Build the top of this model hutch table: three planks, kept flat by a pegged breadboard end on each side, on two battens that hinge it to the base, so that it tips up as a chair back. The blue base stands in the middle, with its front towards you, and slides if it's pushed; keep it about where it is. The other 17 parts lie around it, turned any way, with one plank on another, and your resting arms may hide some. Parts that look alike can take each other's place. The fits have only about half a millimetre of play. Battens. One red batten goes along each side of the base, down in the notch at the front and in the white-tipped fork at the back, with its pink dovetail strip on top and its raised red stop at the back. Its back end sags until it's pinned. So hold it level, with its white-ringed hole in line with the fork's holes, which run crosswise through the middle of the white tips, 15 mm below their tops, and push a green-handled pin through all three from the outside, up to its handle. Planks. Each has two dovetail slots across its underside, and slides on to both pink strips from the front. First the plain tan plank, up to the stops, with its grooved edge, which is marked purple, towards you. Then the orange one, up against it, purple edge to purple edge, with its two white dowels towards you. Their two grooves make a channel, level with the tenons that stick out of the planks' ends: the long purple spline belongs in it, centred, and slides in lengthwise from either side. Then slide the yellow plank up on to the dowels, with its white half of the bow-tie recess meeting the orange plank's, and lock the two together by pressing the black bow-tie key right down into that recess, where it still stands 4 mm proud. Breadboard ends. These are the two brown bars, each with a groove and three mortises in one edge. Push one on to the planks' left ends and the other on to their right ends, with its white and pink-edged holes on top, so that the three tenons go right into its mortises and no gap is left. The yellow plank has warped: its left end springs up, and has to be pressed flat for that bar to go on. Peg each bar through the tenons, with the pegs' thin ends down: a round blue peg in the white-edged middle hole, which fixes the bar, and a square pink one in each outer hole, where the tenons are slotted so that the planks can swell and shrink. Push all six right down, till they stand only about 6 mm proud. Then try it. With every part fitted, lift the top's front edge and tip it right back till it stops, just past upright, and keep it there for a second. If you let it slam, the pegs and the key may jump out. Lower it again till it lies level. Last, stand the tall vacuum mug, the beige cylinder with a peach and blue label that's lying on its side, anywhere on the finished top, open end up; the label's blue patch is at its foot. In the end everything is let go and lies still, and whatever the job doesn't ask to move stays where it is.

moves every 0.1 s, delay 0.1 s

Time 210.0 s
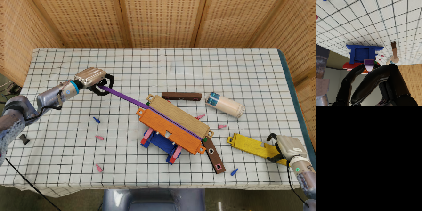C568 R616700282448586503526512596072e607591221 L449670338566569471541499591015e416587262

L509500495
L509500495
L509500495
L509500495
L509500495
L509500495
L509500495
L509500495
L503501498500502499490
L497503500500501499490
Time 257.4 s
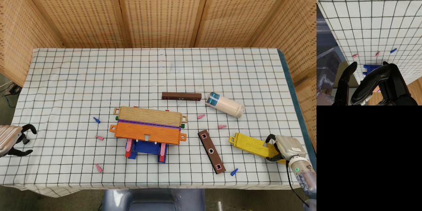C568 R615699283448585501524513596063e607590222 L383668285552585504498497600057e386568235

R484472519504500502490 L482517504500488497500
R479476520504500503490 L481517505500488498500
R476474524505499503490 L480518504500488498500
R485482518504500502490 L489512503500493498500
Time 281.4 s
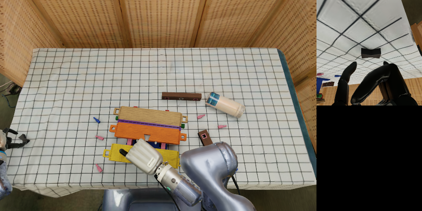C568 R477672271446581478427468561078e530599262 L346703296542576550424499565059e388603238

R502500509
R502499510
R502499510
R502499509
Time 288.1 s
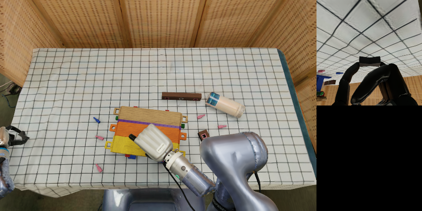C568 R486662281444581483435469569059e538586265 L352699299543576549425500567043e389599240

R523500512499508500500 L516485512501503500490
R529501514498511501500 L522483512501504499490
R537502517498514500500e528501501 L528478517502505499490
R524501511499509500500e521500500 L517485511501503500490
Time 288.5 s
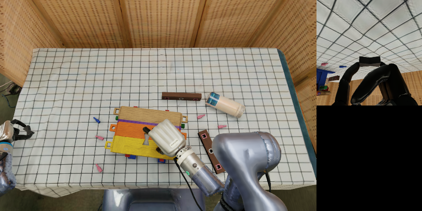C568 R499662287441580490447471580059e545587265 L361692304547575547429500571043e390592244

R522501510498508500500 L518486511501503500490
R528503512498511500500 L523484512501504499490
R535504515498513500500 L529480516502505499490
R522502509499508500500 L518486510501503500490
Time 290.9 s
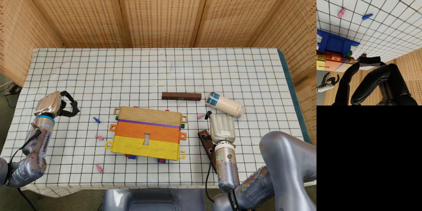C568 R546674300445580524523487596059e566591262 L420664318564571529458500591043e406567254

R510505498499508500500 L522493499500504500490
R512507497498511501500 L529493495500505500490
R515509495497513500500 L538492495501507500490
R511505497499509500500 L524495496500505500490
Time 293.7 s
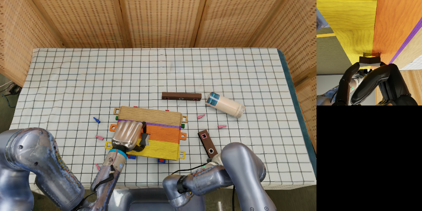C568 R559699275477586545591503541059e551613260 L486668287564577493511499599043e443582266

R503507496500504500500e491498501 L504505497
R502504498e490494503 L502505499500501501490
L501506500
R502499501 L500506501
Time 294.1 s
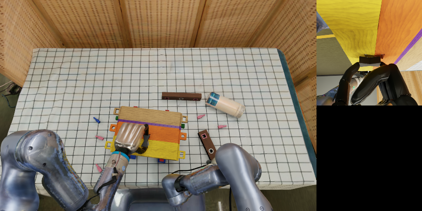C568 R560701273479586546593504537059e548614260 L488670286563577492513499599043e444585266

R502499501 L499506500
R502499501 L499505501
R502499501 L498505500
R502499501e496496502 L498504499
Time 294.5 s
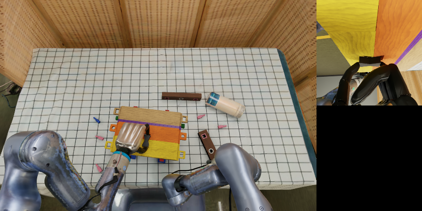C568 R560701273479586546593503537059e548613260 L488671287564577493513498599043e445586266

Re496496502 L497504499
L497504499
L497504498
L497504498
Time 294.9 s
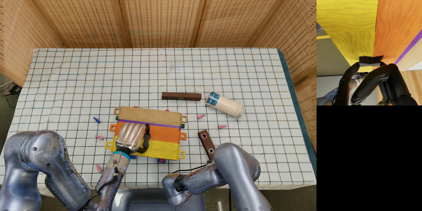C568 R560701273479586546593503537059e547613261 L488671287564577493513498599043e445585266

L497504499
L497504499
L497504499
L497504499
L497504498
L497504498
L497504499
L497499502497500505490
L497494506495499510490
L498496507494499512490
L503498506495500510490
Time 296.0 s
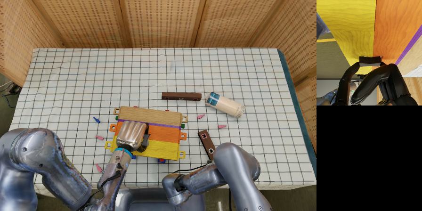C568 R560701273479586546593503537059e547612261 L487671288556582489513504599043e446580265

L507499504497500504490
L508499501
L504499503
L503499505500500498490
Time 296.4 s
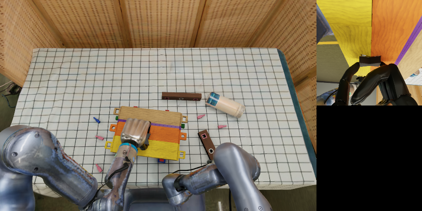C568 R560701273479586546593503537059e547612261 L489671289550585486512509599043e446575265

L501499504499500491490
L499500502498499485490
L500501501499500487490
L500502500500500491490
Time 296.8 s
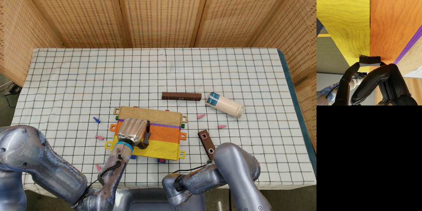C568 R560701273479586546593503537059e547612261 L488671289563576485512509599043e442578266

L501503499504499498490
L501503498508497504490
L500503498508500504490
L500503499506503501490
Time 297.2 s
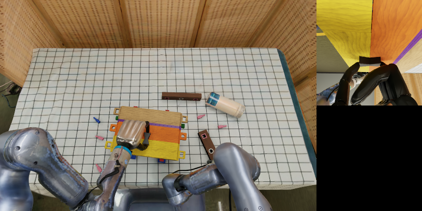C568 R560701273479586546593503537059e547612261 L488672289563577491511503599043e442583266

L499502500503503500490
hold
hold
hold
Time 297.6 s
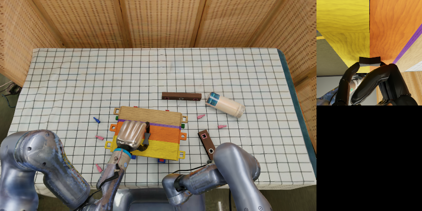C568 R560701273479586546593503537059e547612261 L488672289563577493513499599043e443586266

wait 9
L500502499500498498490
L500502498499497496490
L499501499499500499490
L499500500500503503490
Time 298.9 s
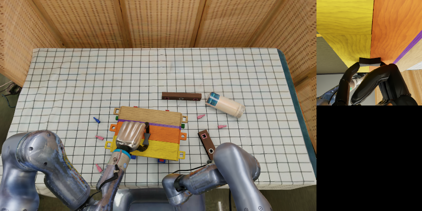C568 R560701273479586546593503537059e547612261 L488672288565576494511499599043e443587266

L499500500501503503490
hold
hold
hold
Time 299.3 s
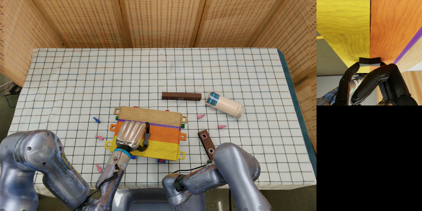C568 R560701273479586546593503537059e547612261 L488672288564577493513499599043e443586266

L499500501500500501519
L499500501500500501519
L499500500500500500507
hold
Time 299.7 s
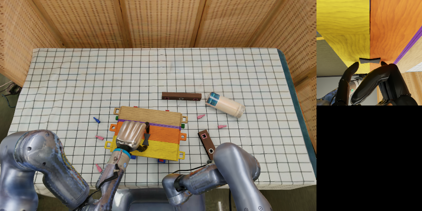C568 R560701273479586546593503537059e547612261 L488672288563577492514499599049e443585266

L500495501
L500490501
L502486500
L501485500
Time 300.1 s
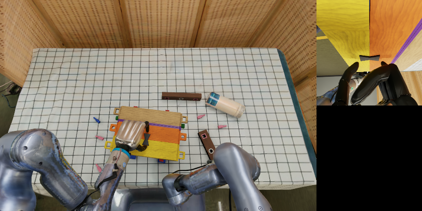C568 R560701273479586546593503537059e547612261 L488670288563577492513499599049e442584266

L501491500
L501496501
hold
hold
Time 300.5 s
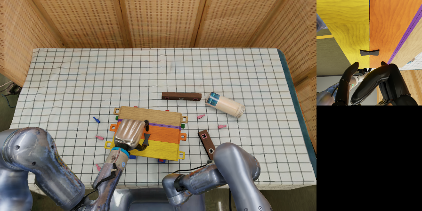C568 R560701273479586546593503537059e547612261 L488667289563577492513499599049e442581266

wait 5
L501500499500500500460
L502501499500500500460
L502501499500500500478
hold
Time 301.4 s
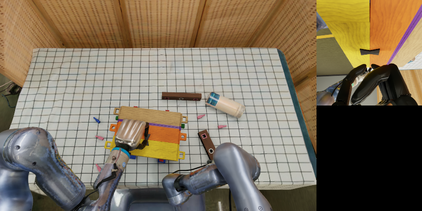C568 R560701273479586546593503537059e547612261 L489667288563577492514499599010e442581266

L500506501
L499511501
L498509501
L498508500
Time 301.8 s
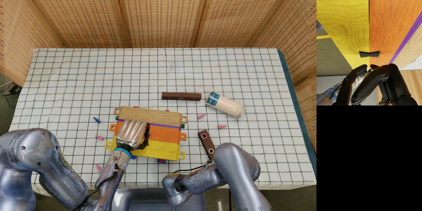C568 R560701273479586546593503537059e547612261 L489669288563577492514499599007e443583266

L499509500
L498510500
L498507501
L499506500
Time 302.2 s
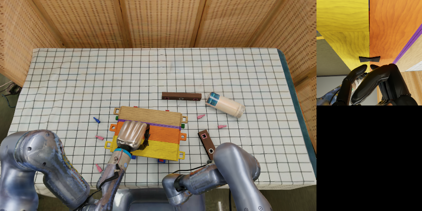C568 R560701273479586546593503537059e547612261 L489672289563577492514499599007e443586266

L499506500
L499507500
L498507500
L499505499
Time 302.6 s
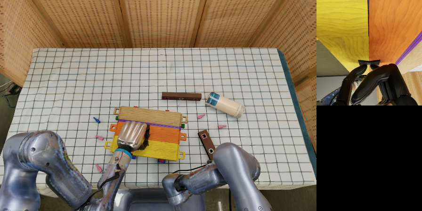C568 R560701273479586546593503537059e547612261 L489674289563577493514498599007e443587266

L499504499
L498503499
L498503499
L498503499
L498503499
L498503499
L498503499
L498503499
L498503499
L498503499
L498503499
L498503499
R499505501 L498503499
R499508501500499500500 L498503499
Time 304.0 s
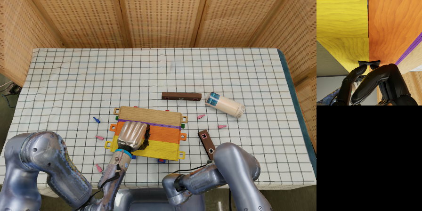C568 R560702273479586546593503537059e547613261 L489674289563577493514498599007e444588266

R499509501 L498503499
R500508501 L498503499
R500508501 L498503499
R500508500 L498503499
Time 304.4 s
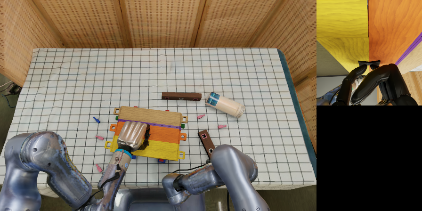C568 R560704274479586546593503537059e546614260 L489674289563577493514498599007e444588266

R500507499 L498503499
R500506499 L498503499
R500504500 L498503499
L498503499
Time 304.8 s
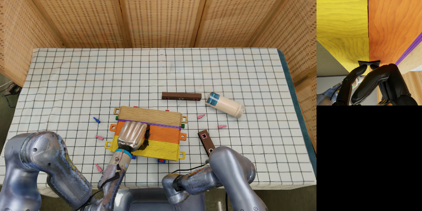C568 R560707274479586546593503537059e546616259 L489674289563577493514498599007e444588266

L498503499
L498503499
L498503499
L498503499
L498503499
L498503499
L498503499
L498503499
L498503499
L498503499
L498503499
R500500500500499500466 L498503499
R500500500500499500466 L498503499
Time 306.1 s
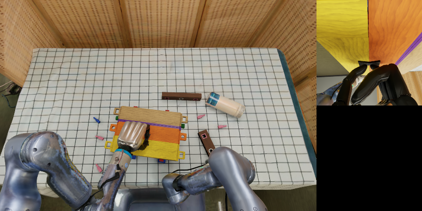C568 R560707274479586546592503538038e546616259 L489674289564577493514498599007e443588266

R499500499500500500488 L498503499
R499500499500500500490 L498503499
R500500500500500500490 L498503499
R500500500500500501490 L498503499
L498503499
L498503499
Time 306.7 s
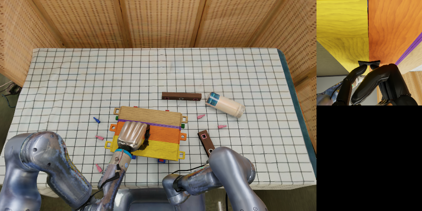C568 R560707274478586546592503538039e546616259 L489674289564577493514498599007e443588266

L498503499
L498503499
L498503499
L498503499
L498503499
L498503499
L498503499
L498503499
L498503499
L498503499
L498503499
L498503499
L498503499
R500488500 L497492500
R500476501 L496481500
R498466502501502498490 L485481508502499497500
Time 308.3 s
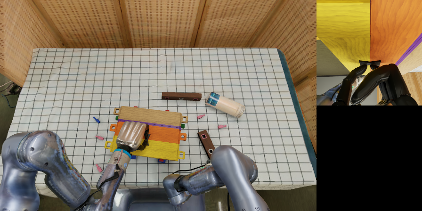C568 R560703274477586545592504538039e547613260 L488671288563577492513499599007e441586266

R494464503501503499490 L474487514503499494500
R493465503500503499490 L465493516503498496500
R486469506500506499490 L466495515503498497500
R478473508500510499490e477476505 L465497514503499497500
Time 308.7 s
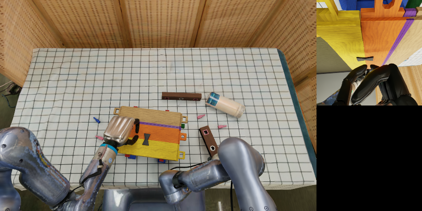C568 R556690275481586547594503533039e545605263 L477667293569572496512494599007e431582265

R474475511500512500490e472475504 L462498514503499497500
R483483508500507500490 L474498510502499498500
R483484507501508500490 L474498508502499499500
R479480507500511499490 L470497508503500498500
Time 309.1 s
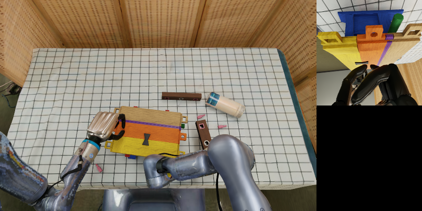C568 R548683278487586549598504520039e537597264 L467666297572569498512491599007e420580263

R473477510500512500490e468483496 L460498511504499499500e468497488
R483485505500508500490e475484496 L474498507
R487492505501504499490 L474498505
R487496503500504499490 L470497505502500500500
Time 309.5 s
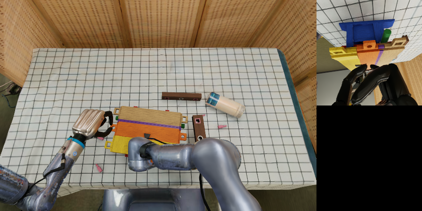C568 R540677281492586550599504509039e529593263 L456666299573569500511488599007e411579260

R484496503500504499490 L459498507504500502500
R490496500499503499490 L474498504503500501500
R496498498e489493497 L474498502502500502500
R500498497e492491498 L470497501502501502500
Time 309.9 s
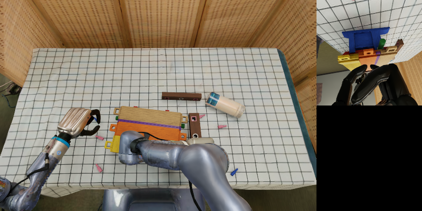C568 R535676282494586550600504505039e524593261 L444665301573569502512485598007e405577256

R501498500 L459498502502500503500
R501498500 L474498501
L474498498501501503500
L470497496501502504500
